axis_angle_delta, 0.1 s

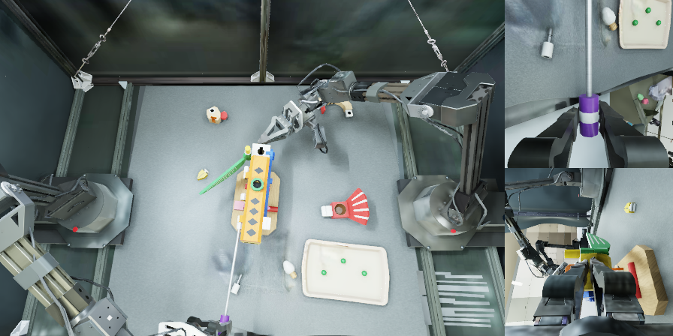R 166 10 124, -64 76 -12, 10 -7 -99, 0. L -263 91 143, 6 -58 -81, -10 -82 57, 16. Camera -146 29 828, 32 1 -95, 1 -100 0

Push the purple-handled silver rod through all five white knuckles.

right position: 0.0 0.0 0.0; rotation: 0.67 0.71 -0.23 0.1
left position: 0.3 -0.1 0.0; rotation: -0.47 -0.75 -0.47 0.2; gripper: 0.0
